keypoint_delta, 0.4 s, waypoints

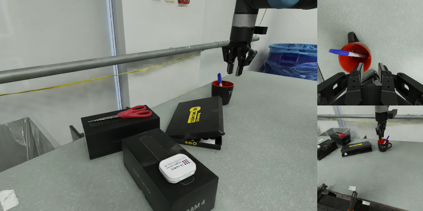R 290 171 715, -2 100 4, 55 4 -83, 30. Camera 322, 0 41 91, 100 1 0

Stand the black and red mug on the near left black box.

R497570502498499504503499497
